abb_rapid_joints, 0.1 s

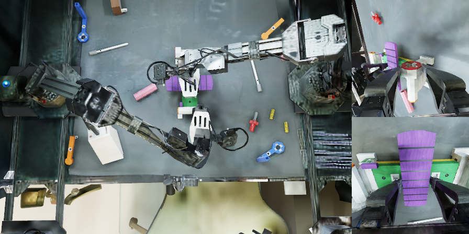R joints -2 25 -2 -1 66 -1, 15 -15 54, 2 0 -100, 100 2 2, 54. L joints -27 48 -33 45 88 -31, -94 -53 71, 70 -18 -69, -70 0 -71, 38. Camera -291 28 1039, 18 1 -98, -1 -100 -1
T_ROB_R: MoveAbsJ [-2.0,24.8,-1.9,-1.1,65.6,-1.2], vmax, fine, tool0;
T_ROB_R: g_MoveTo 53.6;
T_ROB_L: MoveAbsJ [-27.2,48.4,-32.8,44.9,87.8,-31.2], vmax, fine, tool0;
T_ROB_L: g_MoveTo 38.5;

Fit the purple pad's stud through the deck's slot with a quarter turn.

T_ROB_R: MoveAbsJ [-2.0,25.2,-1.3,-1.1,64.9,-1.2], vmax, fine, tool0;
T_ROB_R: g_MoveTo 12.2;
T_ROB_L: MoveAbsJ [-27.0,48.7,-33.2,44.6,88.0,-30.9], vmax, fine, tool0;
T_ROB_L: g_MoveTo 0.0;
